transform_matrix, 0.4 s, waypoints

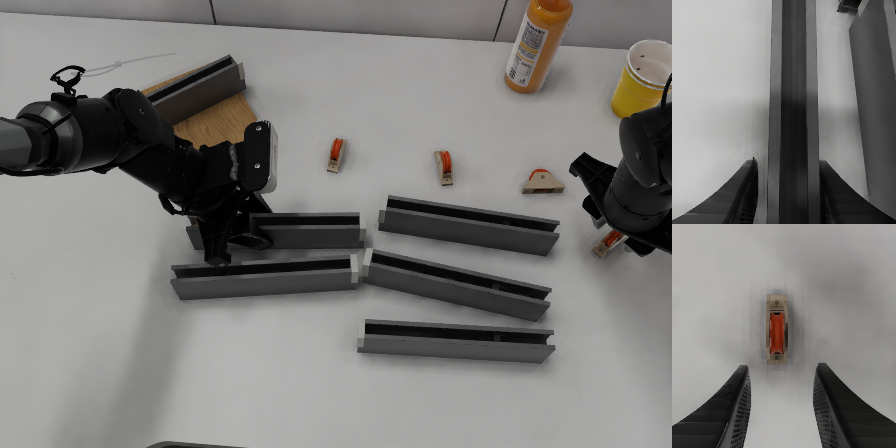R 378 -300 63, 16 -19 -97, -72 -70 2, 32. L 358 96 31, 4 -51 -86, -99 -12 3, 29. Camera 25 -23 687, 47 5 -88, 10 -100 0
right matrix: 0.680 -0.717 0.157 0.378 -0.691 -0.697 -0.190 -0.300 0.246 0.021 -0.969 0.063; gripper: 0.032
left matrix: 0.120 -0.992 0.040 0.358 -0.849 -0.124 -0.513 0.096 0.514 0.028 -0.858 0.031; gripper: 0.029

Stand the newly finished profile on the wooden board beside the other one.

right matrix: 0.679 -0.717 0.158 0.383 -0.691 -0.697 -0.190 -0.299 0.246 0.020 -0.969 0.038
left matrix: 0.116 -0.993 0.035 0.358 -0.852 -0.118 -0.510 0.096 0.511 0.029 -0.859 0.039; gripper: 0.000
